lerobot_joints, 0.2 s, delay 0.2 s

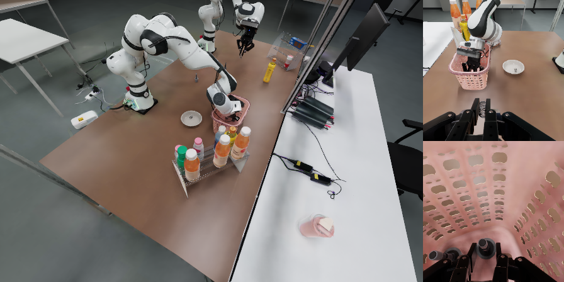R joints -3 41 14 -106 53 150 -113, 660 -325 45, 15 56 -82, 97 -26 0, 32. L joints -27 16 -14 -106 -67 142 99, 529 -9 343, 5 -82 -58, -100 -6 0, 13. Camera 844 -1156 876, -22 55 -81, 88 46 7
{"right_j1.pos": -3.3, "right_j2.pos": 40.9, "right_j3.pos": 14.2, "right_j4.pos": -105.7, "right_j5.pos": 52.6, "right_j6.pos": 149.9, "right_j7.pos": -112.9, "right_grip.pos": 36, "left_j1.pos": -27.2, "left_j2.pos": 16.4, "left_j3.pos": -13.6, "left_j4.pos": -106.2, "left_j5.pos": -67.2, "left_j6.pos": 141.9, "left_j7.pos": 99.0, "left_grip.pos": 15}

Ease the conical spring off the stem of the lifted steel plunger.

{"right_j1.pos": -3.3, "right_j2.pos": 40.8, "right_j3.pos": 14.2, "right_j4.pos": -106.1, "right_j5.pos": 52.7, "right_j6.pos": 150.5, "right_j7.pos": -113.1, "right_grip.pos": 0, "left_j1.pos": -27.1, "left_j2.pos": 16.5, "left_j3.pos": -13.6, "left_j4.pos": -106.2, "left_j5.pos": -67.3, "left_j6.pos": 141.9, "left_j7.pos": 99.1, "left_grip.pos": 0}
